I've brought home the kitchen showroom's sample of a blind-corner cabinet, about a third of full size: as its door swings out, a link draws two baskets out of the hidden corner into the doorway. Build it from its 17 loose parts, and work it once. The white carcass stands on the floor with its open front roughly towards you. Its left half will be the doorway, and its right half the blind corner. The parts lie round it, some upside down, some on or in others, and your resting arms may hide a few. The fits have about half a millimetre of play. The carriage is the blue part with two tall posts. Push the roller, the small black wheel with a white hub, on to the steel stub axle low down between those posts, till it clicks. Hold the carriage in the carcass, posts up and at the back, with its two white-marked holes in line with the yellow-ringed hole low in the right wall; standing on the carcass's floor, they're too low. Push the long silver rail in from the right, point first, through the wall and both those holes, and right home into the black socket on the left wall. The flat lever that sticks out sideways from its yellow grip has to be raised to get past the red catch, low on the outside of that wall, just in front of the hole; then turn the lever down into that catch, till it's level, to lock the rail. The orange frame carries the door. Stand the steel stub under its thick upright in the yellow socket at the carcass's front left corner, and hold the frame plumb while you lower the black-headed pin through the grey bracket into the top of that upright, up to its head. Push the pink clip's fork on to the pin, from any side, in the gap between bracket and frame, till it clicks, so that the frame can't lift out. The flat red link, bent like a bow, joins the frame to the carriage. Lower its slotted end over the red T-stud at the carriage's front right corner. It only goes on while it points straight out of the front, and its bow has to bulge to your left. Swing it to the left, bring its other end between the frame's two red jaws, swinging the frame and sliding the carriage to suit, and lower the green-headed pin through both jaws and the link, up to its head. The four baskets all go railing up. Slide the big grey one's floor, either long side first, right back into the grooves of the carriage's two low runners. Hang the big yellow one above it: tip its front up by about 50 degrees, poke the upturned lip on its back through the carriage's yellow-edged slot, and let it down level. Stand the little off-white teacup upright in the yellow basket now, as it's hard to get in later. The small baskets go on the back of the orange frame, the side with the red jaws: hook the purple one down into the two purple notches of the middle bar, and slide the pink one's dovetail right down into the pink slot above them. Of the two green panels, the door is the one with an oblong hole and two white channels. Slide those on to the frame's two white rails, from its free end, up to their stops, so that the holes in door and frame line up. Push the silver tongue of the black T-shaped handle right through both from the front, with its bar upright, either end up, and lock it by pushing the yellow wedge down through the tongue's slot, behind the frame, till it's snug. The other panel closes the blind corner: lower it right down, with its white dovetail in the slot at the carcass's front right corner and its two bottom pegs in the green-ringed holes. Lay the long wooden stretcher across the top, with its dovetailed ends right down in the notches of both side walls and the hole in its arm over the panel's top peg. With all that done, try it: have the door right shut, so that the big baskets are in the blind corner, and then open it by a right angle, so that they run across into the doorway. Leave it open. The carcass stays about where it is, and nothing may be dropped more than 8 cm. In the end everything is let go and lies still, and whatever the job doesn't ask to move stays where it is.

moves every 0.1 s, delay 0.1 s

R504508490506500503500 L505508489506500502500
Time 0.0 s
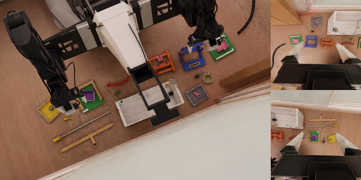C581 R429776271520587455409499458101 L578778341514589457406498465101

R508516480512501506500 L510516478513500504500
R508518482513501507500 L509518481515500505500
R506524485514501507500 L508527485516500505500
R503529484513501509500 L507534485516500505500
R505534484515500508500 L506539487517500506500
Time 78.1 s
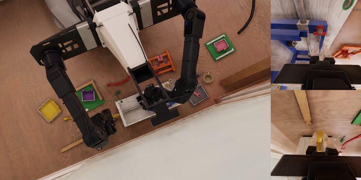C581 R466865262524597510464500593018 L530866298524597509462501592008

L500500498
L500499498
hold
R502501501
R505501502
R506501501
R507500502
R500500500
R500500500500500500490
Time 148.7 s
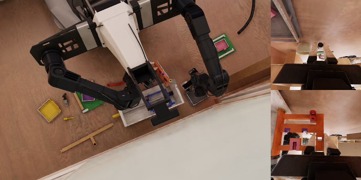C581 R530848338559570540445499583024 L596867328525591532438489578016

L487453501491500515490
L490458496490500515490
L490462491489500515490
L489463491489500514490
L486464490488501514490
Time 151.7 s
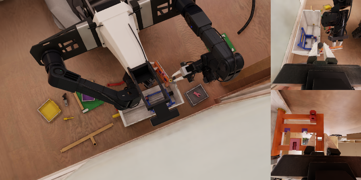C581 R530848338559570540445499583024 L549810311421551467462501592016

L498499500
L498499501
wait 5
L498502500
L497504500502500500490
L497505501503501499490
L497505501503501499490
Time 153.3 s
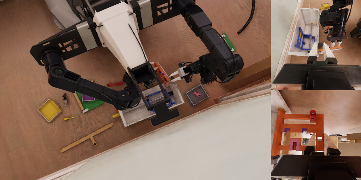C581 R530848338559570540445499583024 L547812311420552470464497593016

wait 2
L501501500
L502501499500499499490
L502504499
L501506499
L501507500
L501508500
L501508500
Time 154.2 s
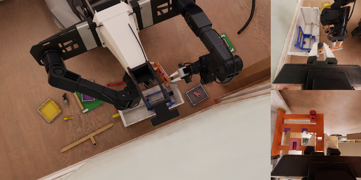C581 R530848338559570540445499583024 L547814311421553470463498593016

L500508501499500500490
L501508501
L501508501
L500507501
L500507501
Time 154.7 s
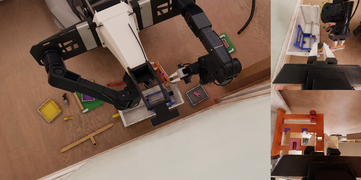C581 R530848338559570540445499583024 L547817311421553469463499593016

L500508501
L500508501
L500508501
L501509501
L501509501
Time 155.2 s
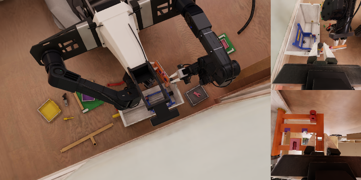C581 R530848338559570540445500583024 L547820310420552469463499593016

L500500500
L500500500
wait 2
L501502501
L501505502
L501505501
L501507501
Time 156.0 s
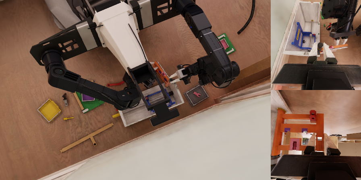C581 R530848338559570540445500583024 L547822310421552469463499593016

L501508501
L501507501
L500500500
L500500500500500500490
hold
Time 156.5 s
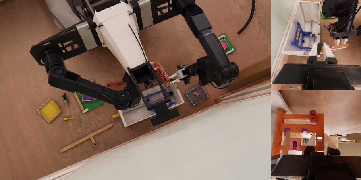C581 R530848338559570540445500583024 L547823310420552469463499593016

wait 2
L500503501
L500506501501500499490
L500506501
L500500500500500500490
hold
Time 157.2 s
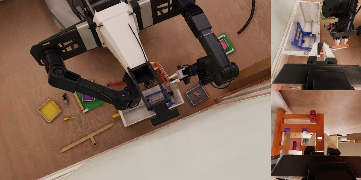C581 R530848338559570540445500583024 L547823310420551469463499593016

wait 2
R500500500500500500514 L500500500500500500514
R500499501 L500499500500500500512
L500499500500500500509
R500499500500500500490
L507495503
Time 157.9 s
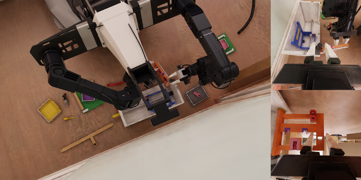C581 R531848338559570540445500583035 L547823310420551469463499593026

L514490506
R501499500500500500507 L520487506
R500500501500500500507 L522487504
R496495497500500500505 L514492501
R493491495 L508496498
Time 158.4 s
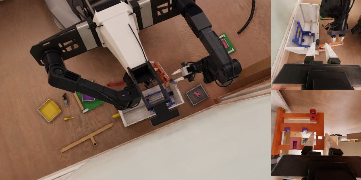C581 R530847338559570540445500583033 L552819314419550470464497593026

R492490493 L503498499
R496493495 L502499499
R496495496 L502500499
R496495497 L502499499
R495495496
